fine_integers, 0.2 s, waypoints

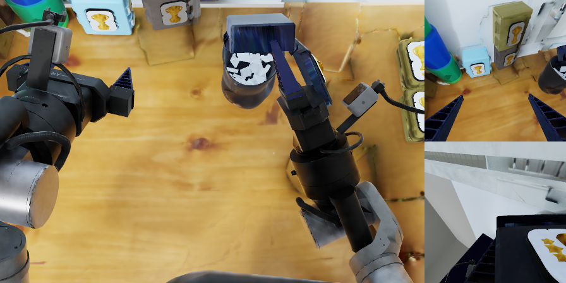R 473 -50 258, 73 41 55, 57 8 -82, 3. L 439 209 222, 79 -14 -59, -15 -99 3, 103. Camera 144 13 926, 27 2 -96, 8 -100 0
47271,-5038,25755,-9628,4375,-11583,291,43915,20868,22153,27133,-1909,13711,10340

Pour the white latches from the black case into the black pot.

47042,-4902,25399,-9528,4256,-11609,0,43915,20868,22153,27133,-1909,13711,10340
